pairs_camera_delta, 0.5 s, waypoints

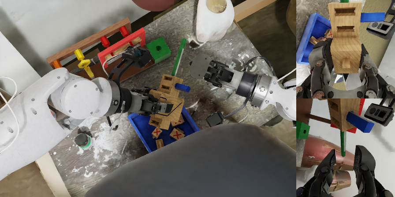R 108 -77 868, -91 -36 20, -20 -4 -98, 34. L 29 15 872, 72 9 69, 66 22 -72, 45. Camera 1022, 0 -21 -98

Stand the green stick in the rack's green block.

R: position x=-1 y=+5 z=+0 rotation rx=-0.4 ry=+0.0 rz=-0.6 grip=+1 | L: position x=+0 y=+2 z=+0 rotation rx=-0.1 ry=+0.8 rz=-0.4 grip=-45
